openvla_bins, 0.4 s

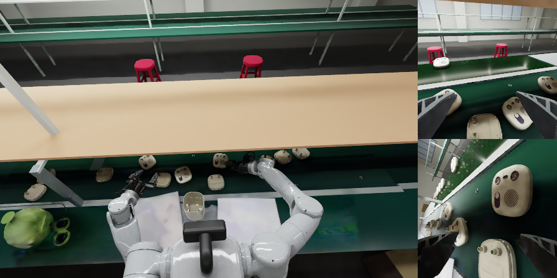R 128 179 1220, -74 4 67, 61 45 65, 78. L -330 188 1043, 23 -51 83, 97 16 -18, 79. Camera 1142, -2 -66 -75

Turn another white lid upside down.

143 90 168 153 162 146 254 128 128 128 128 128 128 255
